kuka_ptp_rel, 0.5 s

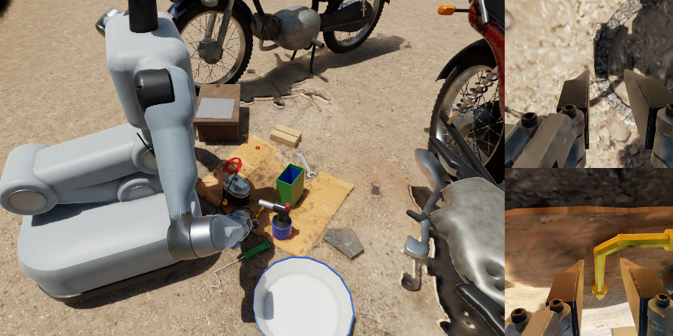R joints -66 43 -32 81 -143 -4 0, 257 -140 8, 45 52 -72, -65 75 13, 27. L joints 116 -26 -27 -69 -140 22 -18, 27 629 40, 1 -1 -100, 97 -24 1, 23. Camera -20 -871 1109, 24 66 -71, 94 -35 0

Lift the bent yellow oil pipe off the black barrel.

R: GRIP(27.3)
L: PTP_REL {A1 22.79, A2 -0.19, A3 -18.25, A4 -8.80, A5 -8.29, A6 0.94, A7 7.57}
L: GRIP(0.0)
